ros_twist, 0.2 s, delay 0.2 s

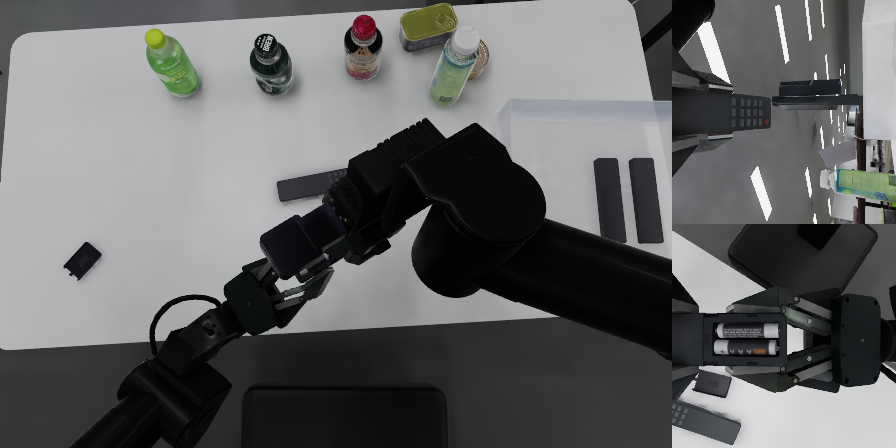R 413 0 216, -14 20 -97, 82 57 0, 38. L 385 41 209, 53 -79 29, 83 56 0, 38. Camera 304 1 853, 20 2 -98, 1 -100 -2

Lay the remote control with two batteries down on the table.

right_twist: {linear: {x: 0.003, y: -0.002, z: 0.002}, angular: {x: 0.00, y: 0.00, z: 0.00}}
right_gripper: {position: 0.020}
left_twist: {linear: {x: 0.001, y: 0.000, z: -0.002}, angular: {x: 0.00, y: 0.00, z: 0.00}}
left_gripper: {position: 0.056}
